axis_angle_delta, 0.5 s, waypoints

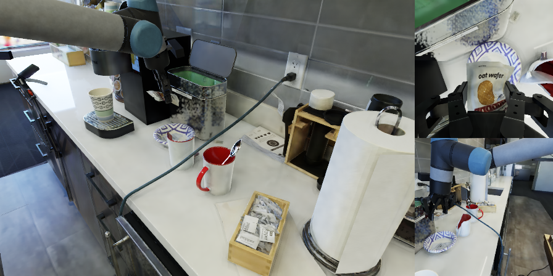R 686 141 187, 21 4 -98, -34 -94 -11, 50. Camera 227 -578 528, 57 63 -52, 75 -66 2

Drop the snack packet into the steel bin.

position: 6.6 1.7 9.8; rotation: 0.26 -0.16 -0.95 45.6; gripper: 1.0
